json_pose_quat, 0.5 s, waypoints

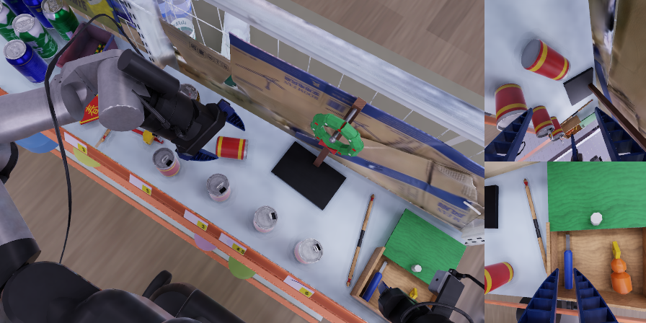R 321 -275 67, 36 23 -90, -6 -96 -26, 20. L 406 167 126, 28 -51 -81, 84 -28 47, 84. Camera 201 4 843, 25 15 -96, 52 -85 0
{"right": {"position": [0.321, -0.275, 0.067], "rotation": [0.126, -0.974, 0.052, -0.180], "gripper": 0.020}, "left": {"position": [0.406, 0.167, 0.126], "rotation": [0.305, 0.800, 0.516, -0.021], "gripper": 0.084}}

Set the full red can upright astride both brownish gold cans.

{"left": {"position": [0.411, 0.165, 0.108], "rotation": [0.260, 0.924, 0.277, 0.045], "gripper": 0.085}}
